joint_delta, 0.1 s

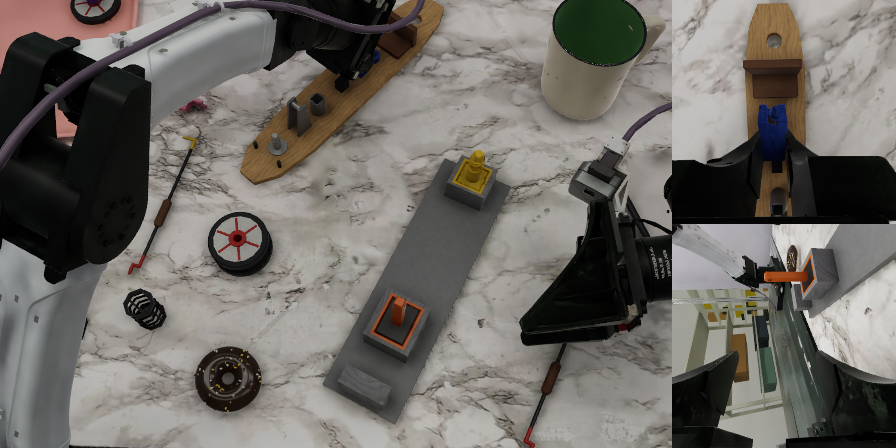R joints 1 100 42 -53 -77 -28, 173 -143 109, -7 98 -21, 14 -20 -97, 87. L joints -28 138 107 -15 10 10, 530 22 37, 54 -46 -71, -64 -76 0, 20. Camera 1 -1 697, 41 6 -91, 4 -100 -5

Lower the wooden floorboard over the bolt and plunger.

L499489514477499500485
